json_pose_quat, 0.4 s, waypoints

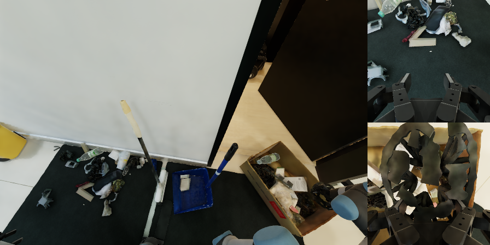R 428 -659 273, 0 1 -100, -82 -58 0, 75. L -17 890 297, 52 -19 -83, -35 -94 0, 55. Camera 214 42 1198, 54 12 -83, 18 -98 -3
{"right": {"position": [0.428, -0.659, 0.273], "rotation": [0.002, -0.888, 0.459, 0.003], "gripper": 0.075}, "left": {"position": [-0.017, 0.890, 0.297], "rotation": [0.053, 0.943, -0.167, 0.283], "gripper": 0.055}}

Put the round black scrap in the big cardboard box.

{"right": {"position": [0.431, -0.661, 0.193], "rotation": [0.002, -0.888, 0.459, 0.002], "gripper": 0.045}}
